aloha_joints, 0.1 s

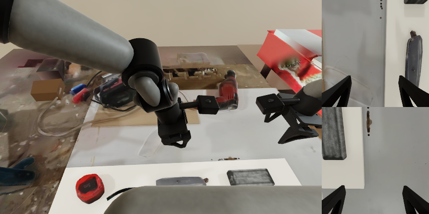R joints -98 87 -103 -121 15 15 -61, 329 -262 136, -1 18 -98, 100 4 -1, 71. L joints -110 42 -107 -124 71 31 -19, 314 5 132, 2 -35 -94, -100 -5 0, 62. Torso joints 535. Base. Camera 64 59 498, 70 0 -71, 0 -100 0
[-1.924, 0.737, -1.871, -2.165, 1.237, 0.539, -0.333, 0.69, -1.719, 1.513, -1.792, -2.111, 0.270, 0.263, -1.070, 0.78, 0.535, 0.000, 0.000, 0.000]

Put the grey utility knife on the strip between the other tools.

done
